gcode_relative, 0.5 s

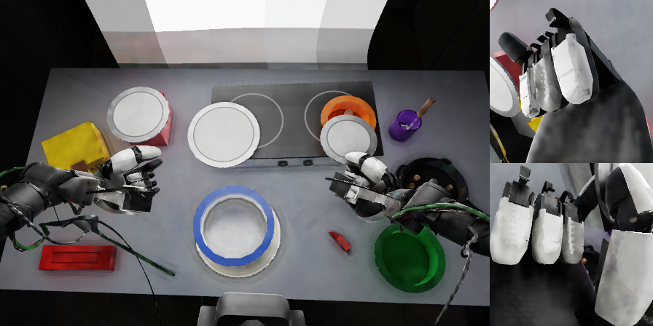R 449 -204 115, 99 2 -16, 16 1 99, 4, tips 44 86 63, 45 56 68, 26 75 5, 39 74 -10, 51 73 -28. L 440 212 144, 81 -56 -16, -13 9 -99, 22, tips 19 -96 76, 19 -47 77, 18 -73 13, 35 -73 3, 51 -72 -7. Camera 150 -8 870, 36 4 -93, 2 -100 -4

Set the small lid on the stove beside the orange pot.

T1 G91 G1 X1.2 Y1.0 Z26.3 A0.2 B-0.2 C0.1 S0.0
T2 G91 G1 X0.0 Y0.0 Z0.0 A0.0 B0.0 C0.0 S28.4
